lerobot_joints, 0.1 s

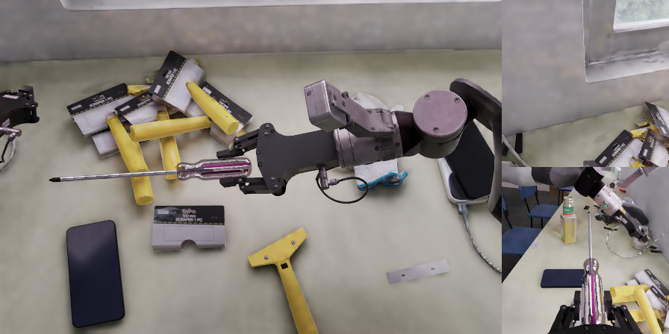R joints 38 40 -50 -92 40 5 54, 393 36 213, -4 97 -24, 100 6 7, 29. L joints -20 57 25 -94 -60 36 3, 569 339 141, 80 -19 -57, -24 -97 -1, 0. Camera 115 30 837, 41 -3 -91, -7 -100 0
{"right_j1.pos": 38.2, "right_j2.pos": 40.0, "right_j3.pos": -50.3, "right_j4.pos": -91.7, "right_j5.pos": 39.8, "right_j6.pos": 5.2, "right_j7.pos": 54.3, "right_grip.pos": 41, "left_j1.pos": -20.2, "left_j2.pos": 57.3, "left_j3.pos": 25.3, "left_j4.pos": -93.9, "left_j5.pos": -60.4, "left_j6.pos": 35.5, "left_j7.pos": 2.9, "left_grip.pos": 0}

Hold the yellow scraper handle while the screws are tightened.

{"right_j1.pos": 25.9, "right_j2.pos": 41.5, "right_j3.pos": -39.9, "right_j4.pos": -90.6, "right_j5.pos": 36.8, "right_j6.pos": 1.8, "right_j7.pos": 54.4, "right_grip.pos": 0, "left_j1.pos": -20.2, "left_j2.pos": 57.3, "left_j3.pos": 25.3, "left_j4.pos": -93.9, "left_j5.pos": -60.4, "left_j6.pos": 35.5, "left_j7.pos": 2.9, "left_grip.pos": 0}
